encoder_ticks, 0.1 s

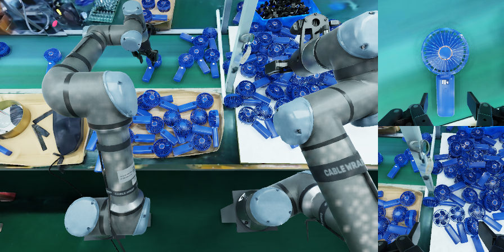R joints -71 -54 -112 -77 82 16, 378 -354 418, 47 2 -88, 2 -100 -1, 87. L joints -92 -131 -70 -70 90 19, 741 146 85, 0 0 -100, -36 -93 0, 64. Camera -40 -49 948, 42 -1 -91, -5 -100 -2
1239,1432,771,1177,2984,2230,87,1003,555,1257,1257,3072,2260,64

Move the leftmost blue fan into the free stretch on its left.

1239,1432,771,1177,2984,2230,87,1002,535,1254,1280,3072,2259,63
